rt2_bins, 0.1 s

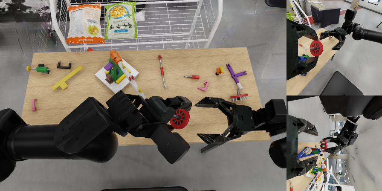R 333 -147 225, 5 100 0, 100 -5 0, 85. L 336 -109 229, 17 -59 -79, -58 59 -56, 66. Camera 157 10 846, 38 -2 -92, -3 -100 0

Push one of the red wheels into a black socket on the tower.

0 128 128 128 128 128 128 24 128 126 126 127 126 126 189
